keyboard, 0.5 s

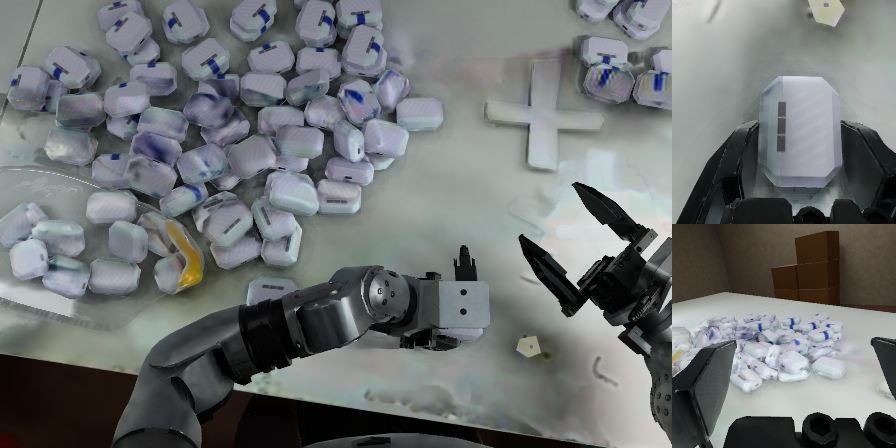R 214 573 177, -67 -10 73, 72 13 68, 79. L 138 720 97, 66 75 -7, -11 0 -99, 43. Camera 732, 0 96 29, 100 0 0

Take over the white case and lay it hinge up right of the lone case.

L> a3 f2 w3 q1 z18
